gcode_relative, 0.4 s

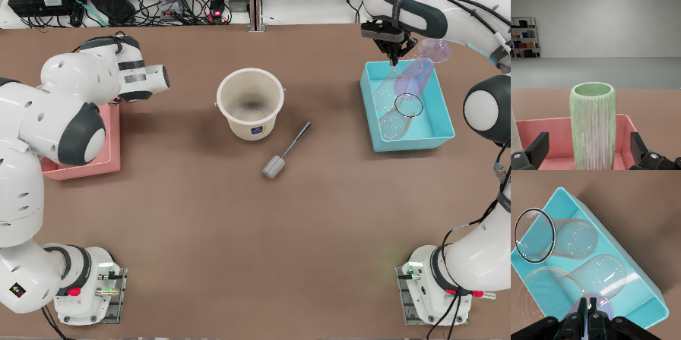R 625 -436 217, -27 -27 -92, 58 72 -38, 3. L 548 626 156, -5 98 -21, 100 5 0, 86. Camera -62 -14 1057, 35 2 -94, 0 -100 -2

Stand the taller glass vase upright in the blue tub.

T1 G91 G1 X0.2 Y-0.5 Z-0.8 A0.0 B-0.2 C0.1 S0.4
